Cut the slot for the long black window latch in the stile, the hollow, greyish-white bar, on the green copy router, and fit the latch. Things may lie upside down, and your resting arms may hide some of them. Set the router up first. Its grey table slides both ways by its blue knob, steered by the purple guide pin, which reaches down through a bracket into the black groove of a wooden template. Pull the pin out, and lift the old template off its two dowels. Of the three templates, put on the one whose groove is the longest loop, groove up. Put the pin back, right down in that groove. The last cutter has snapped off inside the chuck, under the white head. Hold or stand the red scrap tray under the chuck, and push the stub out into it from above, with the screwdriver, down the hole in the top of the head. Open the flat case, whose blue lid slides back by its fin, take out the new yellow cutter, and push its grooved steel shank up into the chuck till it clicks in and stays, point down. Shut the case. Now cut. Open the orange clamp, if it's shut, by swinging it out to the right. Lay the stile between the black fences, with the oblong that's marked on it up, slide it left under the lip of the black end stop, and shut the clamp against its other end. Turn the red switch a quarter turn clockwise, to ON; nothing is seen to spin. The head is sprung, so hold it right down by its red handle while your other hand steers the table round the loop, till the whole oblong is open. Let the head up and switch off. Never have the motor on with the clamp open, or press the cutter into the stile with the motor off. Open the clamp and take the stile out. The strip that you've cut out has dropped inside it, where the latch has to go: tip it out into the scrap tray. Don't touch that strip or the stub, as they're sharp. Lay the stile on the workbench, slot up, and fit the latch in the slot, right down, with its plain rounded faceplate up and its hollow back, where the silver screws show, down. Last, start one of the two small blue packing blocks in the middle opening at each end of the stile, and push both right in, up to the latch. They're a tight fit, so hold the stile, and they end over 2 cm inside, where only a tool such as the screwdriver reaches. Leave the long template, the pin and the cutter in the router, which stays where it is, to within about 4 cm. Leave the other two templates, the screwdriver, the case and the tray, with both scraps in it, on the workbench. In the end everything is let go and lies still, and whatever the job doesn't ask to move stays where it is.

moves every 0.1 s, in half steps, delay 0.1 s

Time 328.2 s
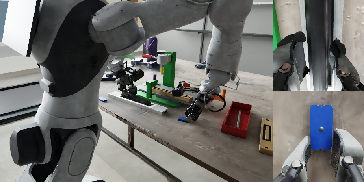C521 R561609443464592516545502589026e562488390 L503601498549587494439529426028e430501555

L497502497479498517490
L507500506476496521490
L509500506476498521490
L514500503487498511490
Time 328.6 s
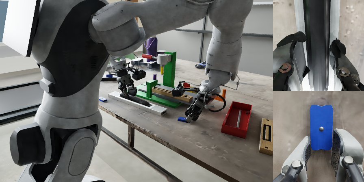C521 R561609443464592516545502589026e562488390 L502602497537591481437509423028e429502555

L516500500e504514499
L513500491e507514498
L513500491
L508500494
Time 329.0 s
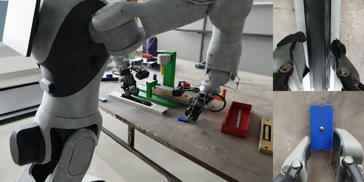C521 R561609443464592516545502589026e562488390 L504602497534591478437505422028e430503555

L502504499499500498490
L500508500497500495490
L498510501495498495490
L498510501495498495490
